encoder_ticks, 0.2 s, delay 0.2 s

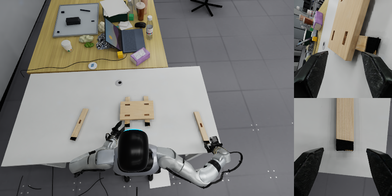R joints 48 -62 -35 25 32 11 56, 100 -451 66, 57 0 -82, 14 -99 10, 57. L joints 8 61 -53 -46 22 39 14, 229 98 84, 84 -37 -40, -51 -25 -82, 46. Camera -103 -40 1097, 46 -2 -89, -4 -100 1
2600,1343,1645,2328,2416,2170,2688,57,2141,2744,1445,1521,2302,2489,2213,46

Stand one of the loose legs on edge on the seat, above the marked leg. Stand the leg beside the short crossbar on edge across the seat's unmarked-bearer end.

2600,1343,1645,2328,2416,2170,2688,57,2353,2893,1689,1535,2050,2288,2305,48
